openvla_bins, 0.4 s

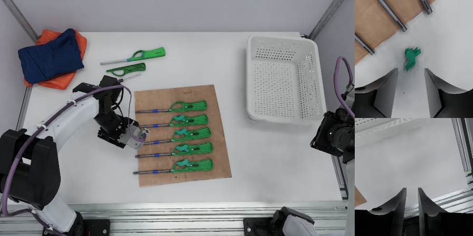R 399 70 721, 18 -7 98, 92 36 -15, 20. L -200 60 870, 29 54 79, -50 79 -35, 37. Camera 870, 1 -39 -92

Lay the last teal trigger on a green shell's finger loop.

128 128 128 128 128 128 52 128 128 128 128 128 128 106
